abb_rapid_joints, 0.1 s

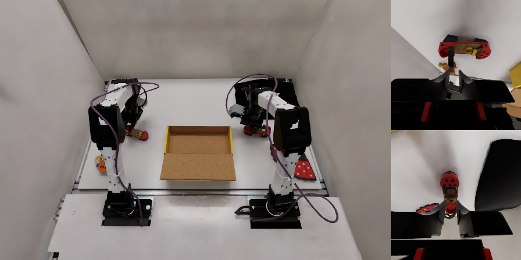R joints 9 115 86 -56 0 -68, 384 -280 61, 9 1 -100, 97 -23 9, 23. L joints 0 123 102 -76 -16 13, 356 354 90, -9 28 -95, -27 -93 -25, 25. Camera -209 2 946, 54 2 -84, 1 -100 -2
T_ROB_R: MoveAbsJ [8.8,114.8,85.8,-56.1,-0.1,-67.9], vmax, fine, tool0;
T_ROB_R: g_MoveTo 23.3;
T_ROB_L: MoveAbsJ [-0.4,123.1,102.3,-75.8,-16.3,13.1], vmax, fine, tool0;
T_ROB_L: g_MoveTo 25.1;

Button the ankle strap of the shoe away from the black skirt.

T_ROB_R: MoveAbsJ [9.3,114.0,85.3,-55.8,0.5,-68.0], vmax, fine, tool0;
T_ROB_R: g_MoveTo 23.9;
T_ROB_L: g_MoveTo 25.6;
